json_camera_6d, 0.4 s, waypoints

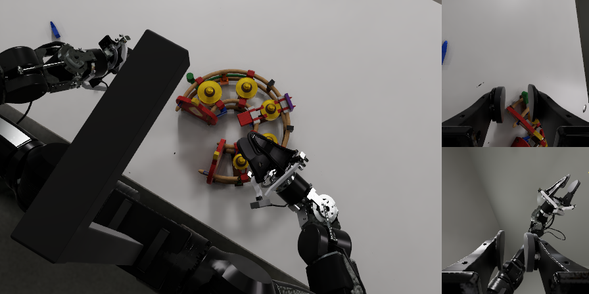R 51 -13 985, -71 -66 -26, -53 26 81, 26. L -209 -192 1111, 44 -25 86, 72 -48 -50, 32. Camera 1193, 0 -21 -98
{"right": {"position": [0.051, -0.013, 0.985], "rotation": [0.466, -0.708, 0.530, -0.531, 0.255, 0.808], "gripper": 0.026}, "left": {"position": [-0.209, -0.192, 1.111], "rotation": [-0.541, -0.841, 0.025, 0.720, -0.478, -0.503], "gripper": 0.032}}

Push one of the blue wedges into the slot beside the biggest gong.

{"right": {"position": [0.046, -0.008, 0.989], "rotation": [0.456, -0.691, 0.560, -0.553, 0.273, 0.787], "gripper": 0.026}, "left": {"position": [-0.272, -0.192, 1.131], "rotation": [-0.156, -0.984, 0.081, 0.944, -0.172, -0.283], "gripper": 0.032}}
